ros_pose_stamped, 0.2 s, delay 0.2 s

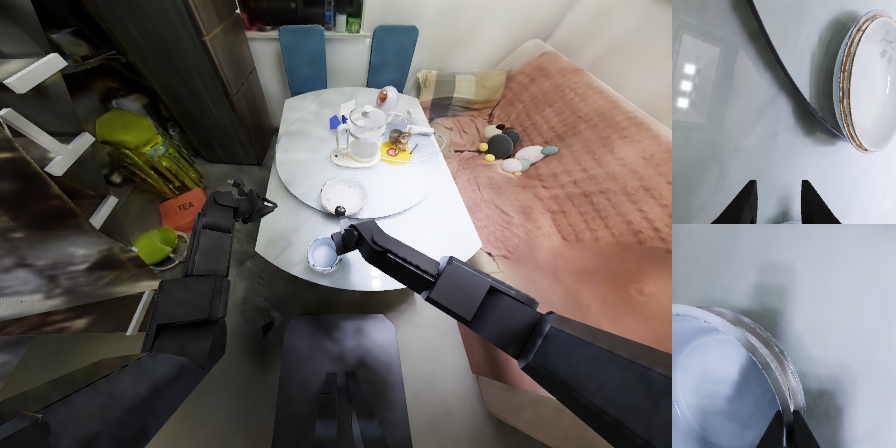R 470 11 50, 19 34 -92, 41 -88 -25, 4. L 580 234 117, 47 -56 -68, 19 -69 70, 20. Base. Camera 218 25 636, 50 0 -87, -1 -100 0
right_pose: {position: {x: 0.4704, y: 0.0109, z: 0.0499}, orientation: {x: -0.961, y: -0.190, z: -0.128, w: 0.153}}
right_gripper: {position: 0.0036}
left_pose: {position: {x: 0.5802, y: 0.2344, z: 0.1172}, orientation: {x: 0.900, y: 0.181, z: 0.188, w: 0.350}}
left_gripper: {position: 0.0195}
base: {forward: 0.0000, left: 0.0000, turn_left: 0.000}

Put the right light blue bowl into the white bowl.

right_pose: {position: {x: 0.4660, y: 0.0118, z: 0.0465}, orientation: {x: -0.961, y: -0.191, z: -0.123, w: 0.157}}
right_gripper: {position: 0.0000}
left_pose: {position: {x: 0.5804, y: 0.2345, z: 0.1174}, orientation: {x: 0.900, y: 0.181, z: 0.189, w: 0.350}}
left_gripper: {position: 0.0203}
